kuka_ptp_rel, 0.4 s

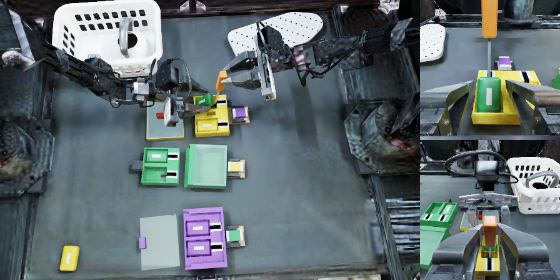R joints -33 -2 54 -50 -44 29, 121 -66 154, -1 95 -31, 100 1 0, 16. L joints 23 28 41 25 -52 -10, 120 -18 47, 2 -95 -32, -100 -2 1, 42. Camera -279 -7 831, 34 -2 -94, -6 -100 0

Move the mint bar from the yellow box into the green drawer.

R: GRIP(0.2)
L: PTP_REL {A1 0.02, A2 0.08, A3 -0.02, A4 -0.04, A5 -0.16, A6 0.10}
L: GRIP(0.0)
